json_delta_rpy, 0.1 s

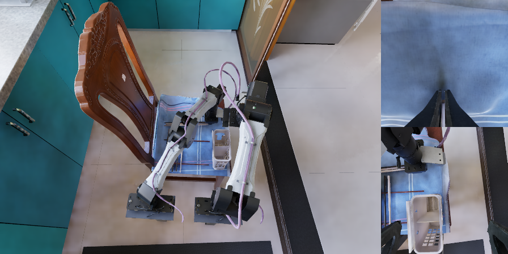R 282 -201 311, 46 -1 -89, -3 -100 0, 90. L 440 -112 26, -2 -3 -100, -100 -5 2, 3. Camera -140 -36 970, 50 3 -87, 6 -100 0

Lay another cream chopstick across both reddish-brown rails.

{"left": {"position": {"x": -0.3, "y": -0.2, "z": 1.0}, "grip": 0.00}}
